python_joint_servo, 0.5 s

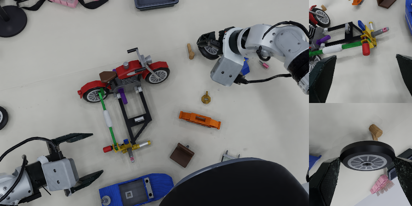R joints -65 -56 58 36 -40 -38 31, 393 -179 56, 47 25 -85, 39 80 45, 63. L joints -8 65 -20 10 -25 -39 -59, 221 143 65, 19 -87 -45, -92 0 -38, 75. Camera 76 54 684, 33 -10 -94, -28 -96 0
right.servo_j([-1.132, -0.973, 1.012, 0.630, -0.703, -0.661, 0.546])
right.gripper.move(0.063)
left.servo_j([-0.134, 1.134, -0.357, 0.170, -0.443, -0.686, -1.030])
left.gripper.move(0.075)

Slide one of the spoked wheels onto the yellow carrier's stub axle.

right.servo_j([-0.813, -1.186, 0.787, 0.035, -0.320, -0.315, 0.561])
right.gripper.move(0.052)
left.servo_j([-0.066, 1.202, -0.332, 0.003, -0.835, -0.486, -1.069])
left.gripper.move(0.076)
